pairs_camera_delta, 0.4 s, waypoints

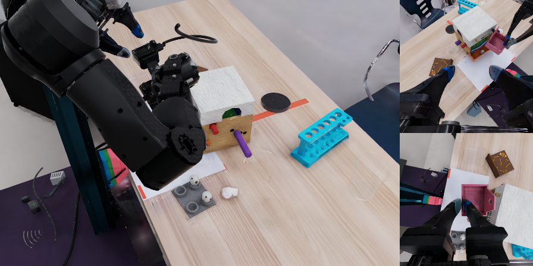R -103 -77 907, -32 14 94, 81 -47 35, 3. L -155 -209 961, 76 57 30, -30 73 -62, 71. Camera 771, 0 -69 -73

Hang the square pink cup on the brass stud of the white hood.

R: position x=-11 y=-12 z=+25 rotation rx=-9.4 ry=+1.0 rz=+11.8 grip=-3 | L: position x=-34 y=-32 z=+25 rotation rx=-3.2 ry=-8.8 rz=-12.7 grip=-1
